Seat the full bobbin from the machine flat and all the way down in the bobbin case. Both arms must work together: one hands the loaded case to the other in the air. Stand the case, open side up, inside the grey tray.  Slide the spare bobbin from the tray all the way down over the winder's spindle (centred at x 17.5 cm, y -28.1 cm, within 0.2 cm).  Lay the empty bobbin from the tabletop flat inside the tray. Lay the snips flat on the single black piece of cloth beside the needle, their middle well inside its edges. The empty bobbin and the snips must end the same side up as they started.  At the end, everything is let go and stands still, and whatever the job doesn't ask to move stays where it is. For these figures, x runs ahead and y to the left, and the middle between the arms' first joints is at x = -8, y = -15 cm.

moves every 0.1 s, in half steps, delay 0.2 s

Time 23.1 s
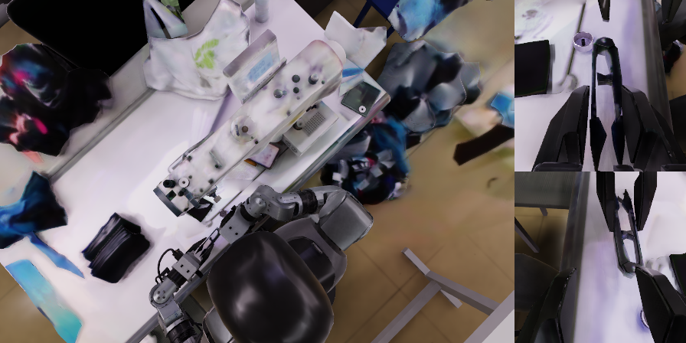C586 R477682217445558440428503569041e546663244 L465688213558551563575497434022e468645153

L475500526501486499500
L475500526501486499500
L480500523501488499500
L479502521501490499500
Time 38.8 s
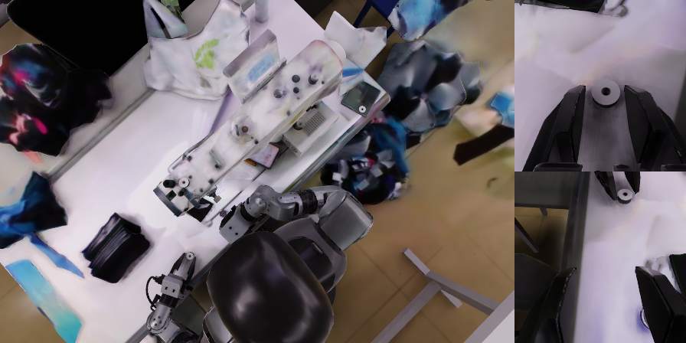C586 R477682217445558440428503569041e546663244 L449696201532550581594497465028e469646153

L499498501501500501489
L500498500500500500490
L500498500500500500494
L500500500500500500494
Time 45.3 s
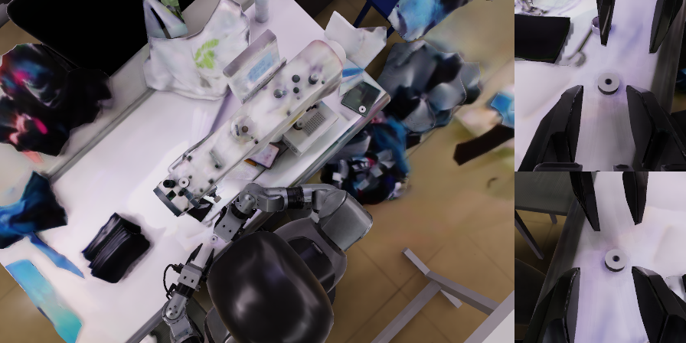C586 R472689214449551430420503560036e542663246 L463690209538550578590497457032e472638148

R491502497496498501500 L489496494
R493500499 L490496493
R493500499 L491496494
R496498499 L494496497
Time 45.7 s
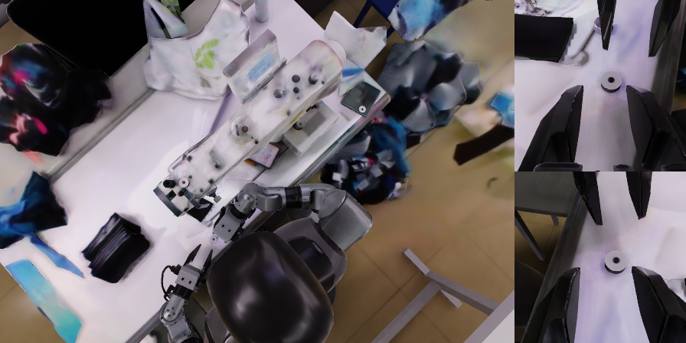C586 R471690214450550429420504559036e541663246 L462689208539550578590497457032e472638148

R497498500 L494498497
R497496500 L496498499
R497496500 L496498499
L496498499
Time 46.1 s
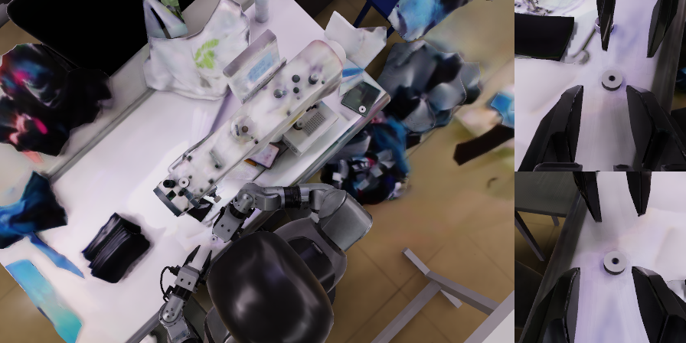C586 R471690214450549429419504559036e540663246 L462689208538550578590497457032e472638148

hold
hold
hold
hold
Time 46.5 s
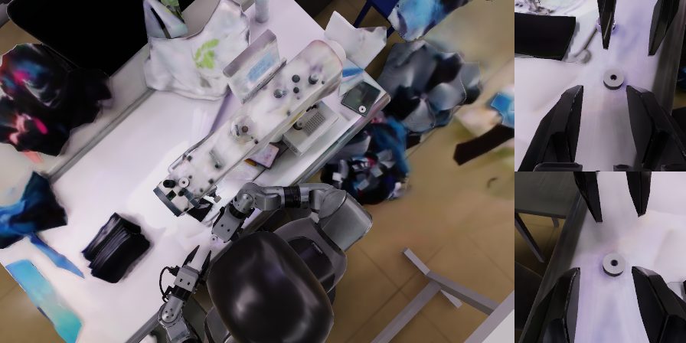C586 R470690214450549428419504559036e540663246 L461689208538550578590498457032e472637148

R490506499
R482512499500498500500
R483510497
R491512494
R494514492
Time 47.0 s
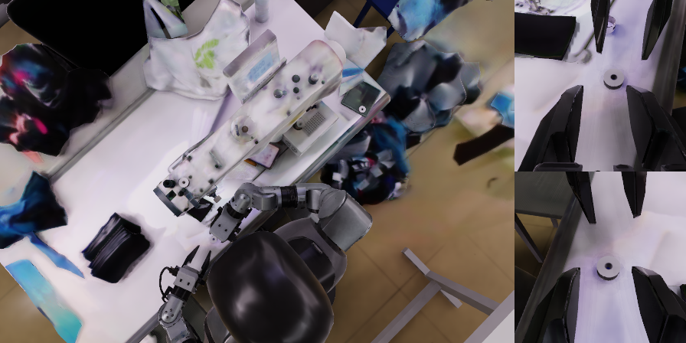C586 R468690213450549428419504559036e538663246 L461689207538550578590498457032e472637148

R494514492
R496508493
R499508493
R497508492
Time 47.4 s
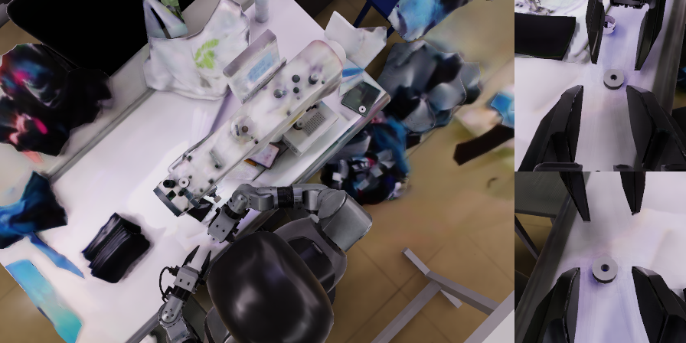C586 R467692213450549428419504559036e537663246 L461689207538550578590498457032e472637148

R496510490
R497510492
R499506493
R501504496
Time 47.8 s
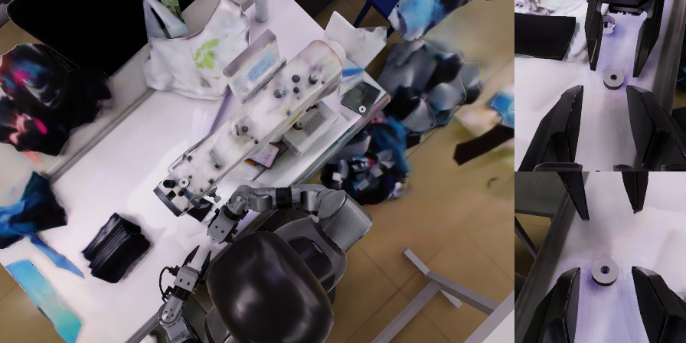C586 R466694212450549428419504559036e536663245 L461689207538550578590498457032e472637148

hold
hold
hold
R499502496
